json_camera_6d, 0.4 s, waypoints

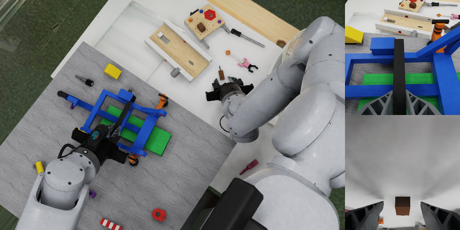R 158 -111 1288, -13 -51 85, -98 18 -4, 35. L -144 36 1043, 31 -46 83, 90 42 -10, 12. Camera 1240, 0 -23 -97
{"right": {"position": [0.158, -0.111, 1.288], "rotation": [0.131, 0.842, 0.524, -0.983, 0.180, -0.044], "gripper": 0.035}, "left": {"position": [-0.144, 0.036, 1.043], "rotation": [0.305, -0.781, -0.544, 0.901, 0.422, -0.100], "gripper": 0.012}}

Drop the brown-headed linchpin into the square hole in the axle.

{"right": {"position": [0.157, -0.113, 1.290], "rotation": [0.130, 0.842, 0.524, -0.983, 0.180, -0.044], "gripper": 0.030}, "left": {"position": [-0.143, 0.036, 1.043], "rotation": [0.305, -0.778, -0.549, 0.899, 0.425, -0.102], "gripper": 0.000}}
